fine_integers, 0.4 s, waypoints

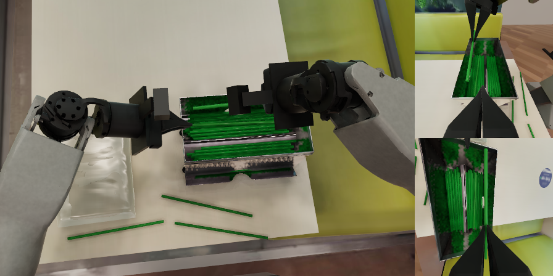R 543 -68 200, 28 22 -93, 95 2 30, 4. L 519 80 171, 0 -88 -47, -100 1 -2, 0. Camera 305 96 844, 27 -8 -96, -10 -99 5
54316,-6757,19956,20856,22050,5611,382,51889,8006,17114,15465,-15786,9457,0

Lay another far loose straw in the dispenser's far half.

54046,-6398,14658,20941,22010,5414,0,51799,8049,15941,15862,-15698,9203,0
